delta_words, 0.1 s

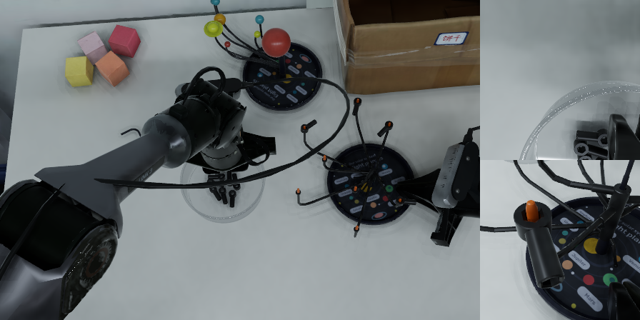R 144 868 332, -79 52 33, 38 0 92, 0. L -109 860 380, -3 99 14, 100 2 5, 11. Camera 884, -10 91 41, 99 11 0

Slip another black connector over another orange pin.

R right 2 down 5 near 3 tipnear 1 tipright 1 L right 1 down 1 away 1 tipaway 0 close 1
